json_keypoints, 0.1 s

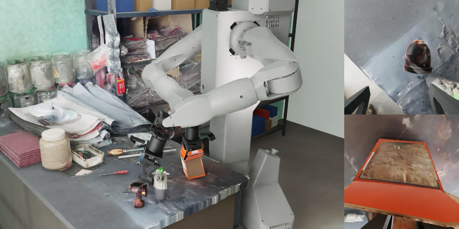R 334 267 96, 3 0 -100, 6 100 1, 25. L 599 476 182, 33 -16 -93, -38 -92 2, 71. Camera 963 1763 885, -32 -88 -34, -94 34 0
{"right": {"points": [330.8, 266.3, 215.6, 332.4, 244.3, 95.5, 335.3, 289.4, 95.8]}, "left": {"points": [559.8, 494.9, 293.6, 581.4, 433.9, 182.8, 616.4, 517.8, 180.7]}}

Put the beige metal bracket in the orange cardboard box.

{"right": {"points": [324.6, 263.8, 187.9, 324.5, 253.0, 67.9, 325.8, 273.0, 67.8]}, "left": {"points": [559.8, 495.0, 293.5, 581.3, 433.6, 182.7, 616.6, 518.5, 180.6]}}
